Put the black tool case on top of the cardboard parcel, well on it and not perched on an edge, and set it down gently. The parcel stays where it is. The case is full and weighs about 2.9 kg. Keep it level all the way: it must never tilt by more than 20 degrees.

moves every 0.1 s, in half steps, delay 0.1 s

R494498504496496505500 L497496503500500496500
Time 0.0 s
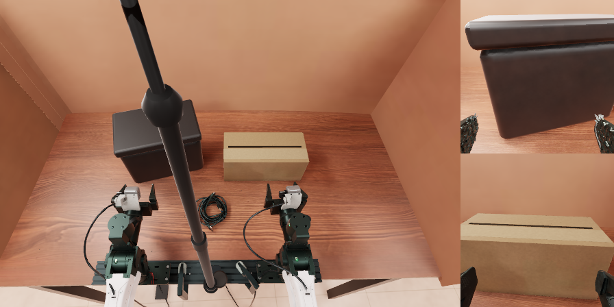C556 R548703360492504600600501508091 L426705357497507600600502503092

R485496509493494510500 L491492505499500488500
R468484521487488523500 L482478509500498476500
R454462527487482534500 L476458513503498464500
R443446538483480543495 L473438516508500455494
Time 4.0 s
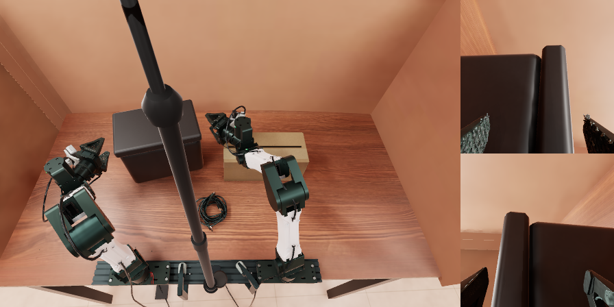C556 R481698426426513567517599500074 L389697394529511595510401509074

R478474501504494506500 L497472512507504503500
R479476502505494504500 L498472510509504504500
R479476502505494504500 L498472510508504506500
R481478502505496504500 L498474510506504505500
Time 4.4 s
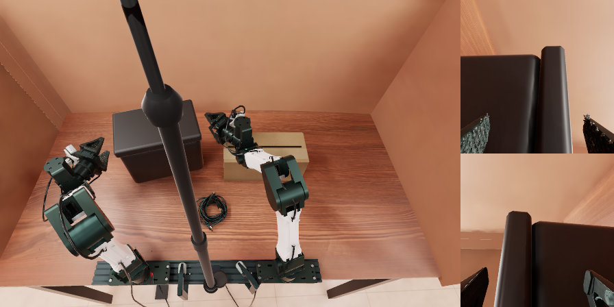C556 R480697426426512566516599501074 L389696395529511595510401508074

R485482500503496503500 L498480508505502504500
R489490499 L500490504
R496494500
hold
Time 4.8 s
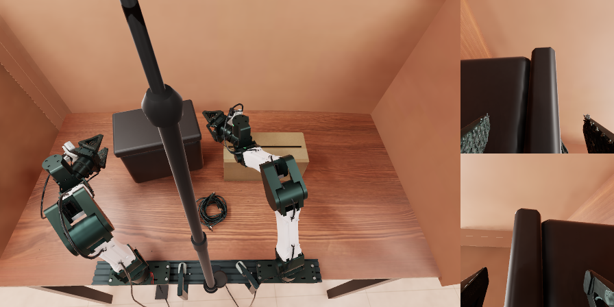C556 R478695426425510565515599502074 L389694396530509595512401506074

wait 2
R480496500 L516502514
R461492499 L529506527
R446494497 L539506535
R448502498 L534506536499494497500
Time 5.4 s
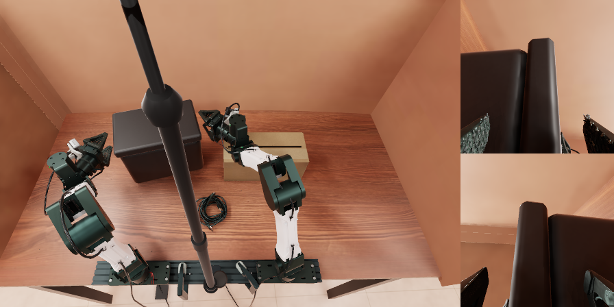C556 R473693426423508563514599504074 L394694398534508594513401504074

R472508504498508499500 L515506525499492497500
R480510500498502499500 L509506513497496497500
R474510486496496498500 L515506505497502497500
R468510479496490498500 L523504502499506497500
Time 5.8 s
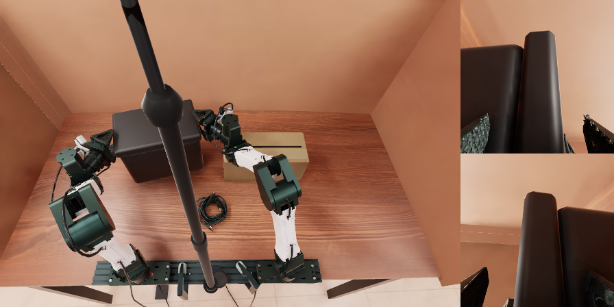C556 R469693426424508564514599504074 L397694402532508594513401504074

R465510475496488498500 L526504501499508497500
R462510472496486498491 L529504500499510497490
R457510469496484498491 L533504500499512497490
R454506466498484499486 L536500499499514497486
R451502462500482500490 L541496497501516498491
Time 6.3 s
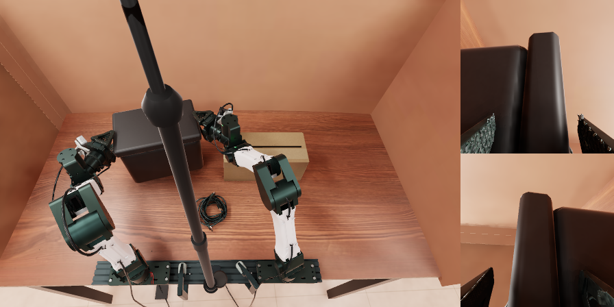C556 R469694426424509564514599503064 L397695402532509594512401505063

R449498459499480502487 L544494496501516498487
R446494455499478502491 L546492495501518498491
R443492452501476503487 L548492496501520498487
R442494449499474502490 L549494494502522496490
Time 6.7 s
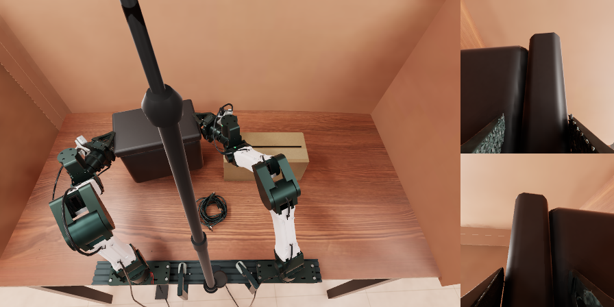C556 R469695426424509565515599503049 L397695402531509594513401505049

R442498449497474501494 L550498492500520496493
R447502452497476501500 L546502491498518495500
R447502452497476501500 L545504492498518495500
R447502452497476501500 L544504491498518495500
R447502452497476501460 L544504491498518495460
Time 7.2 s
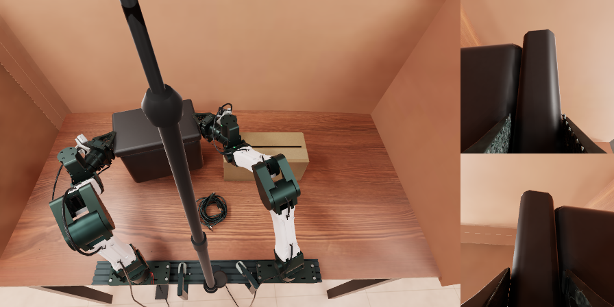C556 R468694426424508564514599504041 L398694403533508594513401504041

R447502452497476501460 L544504491497518497460
R449506452496478498464 L544508491497518497464
R449506452496478498463 L544506491497518497464
R449506452496476498463 L544508491497516497464
R451506453496478498490 L544506491497516497490
R449506452496478498490 L544506491497518497490
R449506452496478498490 L544508491497518497490
R451504453496478498490 L544508491497516497490
R451506453496478498490 L544508491497516497490
R449506452496478498490 L544508491497516497490
R449506452496478498490 L544508491497518497490
R451506453496478498490 L544506491497518497490
R471490462498488499490 L522494486499508497490
R489476471500498500490 L503482484500502500490
R491474472500500500490 L501482483
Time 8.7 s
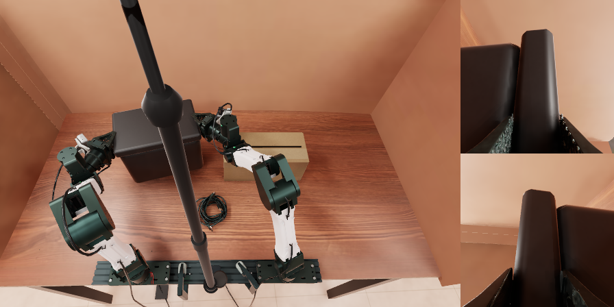C556 R468693426424508564514599504038 L398693403533508594513401504037

R491458476 L502464486
R492442479 L505448489
R494428484 L503436493
R496416489 L501422494506500501490
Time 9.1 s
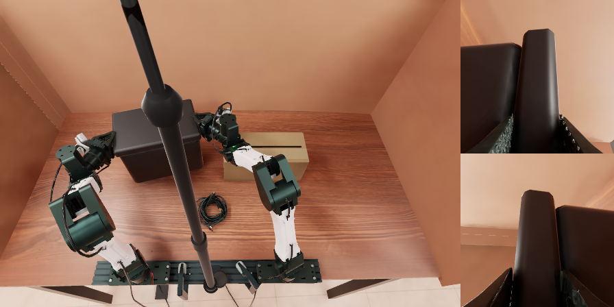C556 R468693426424510565515599502038 L397693403534511594513401507038

R500412491507496503490 L503420495508500502490
R502408492511496505490 L503416495513500501490
R504408491513496506490 L503416493514502502490
R504406491515496507490 L506414492514502502490
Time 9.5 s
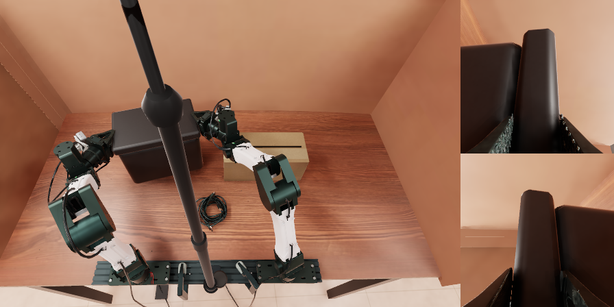C556 R467692427425514564517599498038 L397693404534514593512401511038

R505406489515498507490 L506412492516502503490
R505404489516498508490 L506412492516502503490
R505404489516496508490 L505412489516502503490
R505406489516496508490 L507412490518502504490
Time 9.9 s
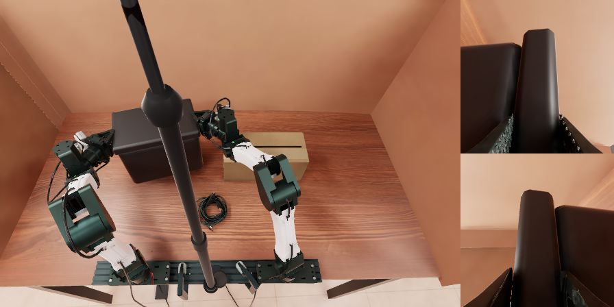C556 R467692427425515564517598497038 L397692404534515593511401512038

R505404489516496508490 L507412490518500504490
R505404489516496508490 L507412490518500504490
R505404489516496508490 L505412489518502504490
R506408487518498508490 L507414490518502504490
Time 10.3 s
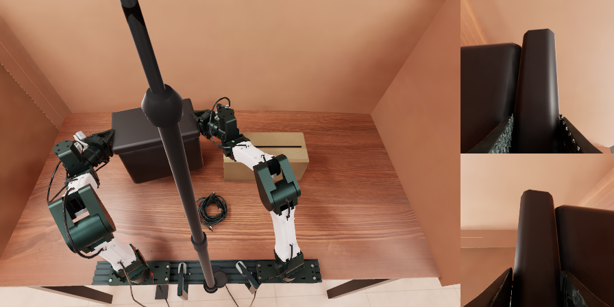C556 R467692427425516564518598496038 L397692404533515593511401512038

R506412487518498508490 L507416490518502504490
R506412487518498508490 L506418492518502504490
R505414489518498508490 L506420492519502507490
R503418488518498508490 L505426494518504508490
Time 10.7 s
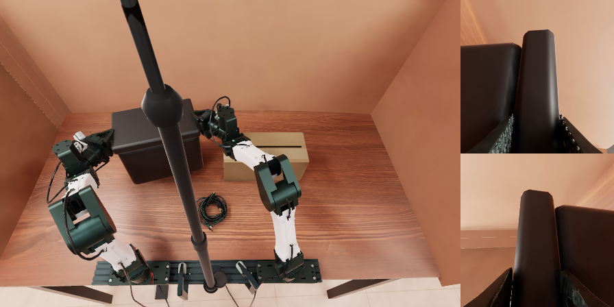C556 R467691427424517563517598495038 L397691403533515593509401513037

R502432492516498508490 L503440497516504508490
R500452496513498506490 L502460501512504508490
R498472499507498503490 L501480503506502507490
R497488501 L501496503
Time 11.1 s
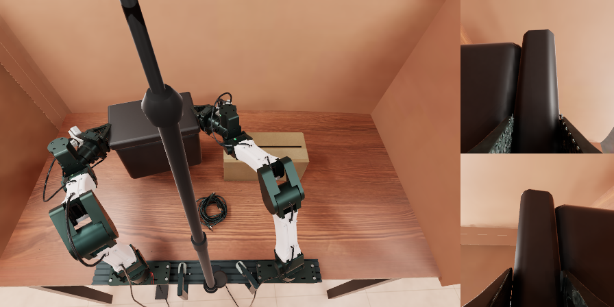C556 R468683426424510564515599501038 L397682403534509594510401506037

R497496501 L501504503
R497496501 L499506502
R497496501 L499504502
R503484497502502501490 L502492505500504504490
R508472493503506499490 L507480508502506505490
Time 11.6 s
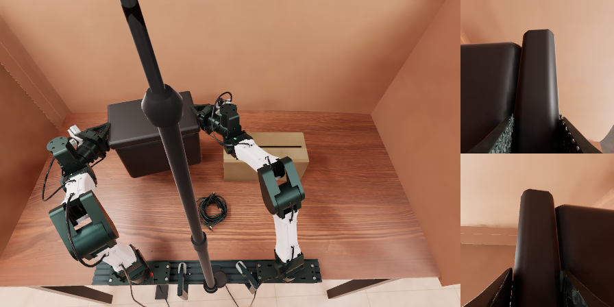C556 R468682426424510564514599501038 L397681403534509594510401506037

R524438482504512500490 L517448515503512503490
R539406472505520498490 L528418520503518503490
R553380465507526499490 L537390524506522505490
R561370464509528500490 L546378525509524504490
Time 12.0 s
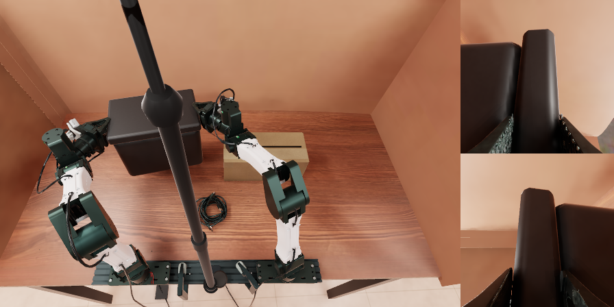C556 R471675423427512567515599498038 L400674404540511591510401508037

R566376467509528500490 L554384525509524504490
R568390472507528499490 L558400527505522504490
R576410478503526499490 L568420529501520503490
R583424483499526497490 L575434533499518502490
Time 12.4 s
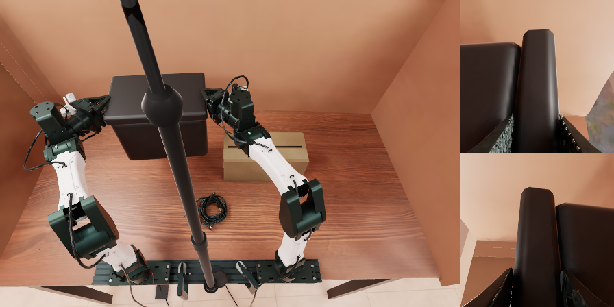C556 R482651416435508575513599501038 L408650406551507586512401501037

R590438491497524497490 L587450536497516501490
R597446496497522497490 L594460539496516500490
R592466505497518497490 L591478537495512502490
R585478511497516497490 L583490536495508502490
